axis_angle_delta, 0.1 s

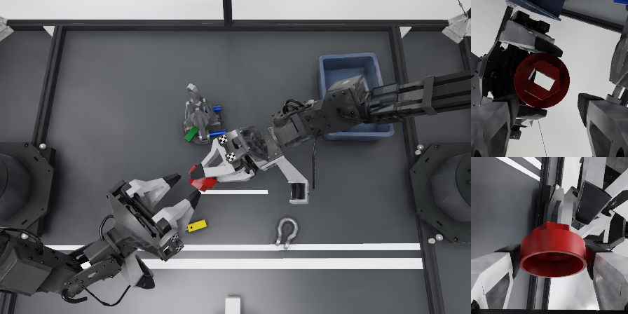R 3 49 145, -40 88 -26, -11 23 97, 50. L -18 78 154, 66 -70 -26, 60 70 -37, 48. Camera -130 -14 704, 29 1 -96, 0 -100 -1

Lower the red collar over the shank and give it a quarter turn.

right gripper: 0.6
left position: -0.5 -0.8 0.1; rotation: -0.98 0.05 0.21 0.9; gripper: 4.7
